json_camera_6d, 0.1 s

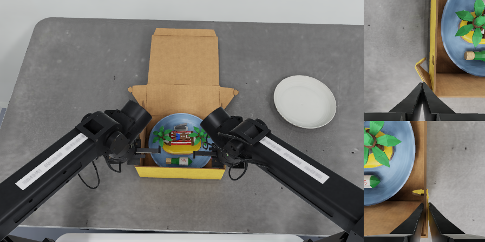R 113 105 789, -2 28 96, 100 3 1, 5. L -135 93 762, 1 29 96, 100 1 -2, 0. Camera 848, 0 -45 -89
{"right": {"position": [0.113, 0.105, 0.789], "rotation": [0.031, -0.959, 0.283, 0.999, 0.034, 0.006], "gripper": 0.005}, "left": {"position": [-0.135, 0.093, 0.762], "rotation": [0.017, -0.957, 0.289, 1.000, 0.012, -0.016], "gripper": 0.000}}

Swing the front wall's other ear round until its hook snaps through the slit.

{"right": {"position": [0.112, 0.105, 0.789], "rotation": [0.026, -0.958, 0.286, 0.999, 0.032, 0.018], "gripper": 0.000}, "left": {"position": [-0.140, 0.094, 0.764], "rotation": [0.019, -0.957, 0.288, 1.000, 0.022, 0.006], "gripper": 0.000}}
